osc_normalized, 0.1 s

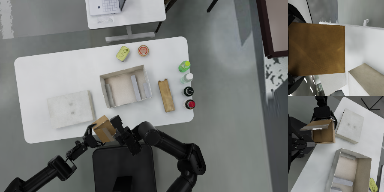R 363 -100 291, 22 34 -92, 45 -87 -21, 0. L 363 16 148, 51 -74 -43, 86 43 28, 104. Camera 470 -233 1366, 6 -2 -100, -11 -99 1

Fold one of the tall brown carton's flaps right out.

[0.001, 0.059, -0.066, 0.011, 0.012, 0.009, 1.00, 0.002, -0.011, -0.004, 0.001, -0.001, -0.016, -0.19]
